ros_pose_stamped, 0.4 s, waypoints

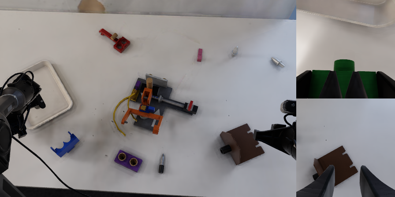R 227 -315 243, 58 -7 -81, -10 -100 2, 30. L 268 470 80, -16 61 -77, -78 -56 -28, 78. Camera -1 -14 873, 43 4 -90, 6 -100 -2
right_pose: {position: {x: 0.2270, y: -0.3147, z: 0.2433}, orientation: {x: 0.951, y: -0.043, z: 0.305, w: 0.025}}
right_gripper: {position: 0.0299}
left_pose: {position: {x: 0.2680, y: 0.4702, z: 0.0803}, orientation: {x: -0.857, y: 0.390, z: 0.215, w: 0.261}}
left_gripper: {position: 0.0777}

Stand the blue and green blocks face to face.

right_pose: {position: {x: 0.2258, y: -0.3164, z: 0.2475}, orientation: {x: 0.947, y: -0.048, z: 0.318, w: 0.025}}
left_pose: {position: {x: 0.2042, y: 0.4774, z: 0.0619}, orientation: {x: -0.824, y: 0.430, z: 0.310, w: 0.202}}
left_gripper: {position: 0.0371}
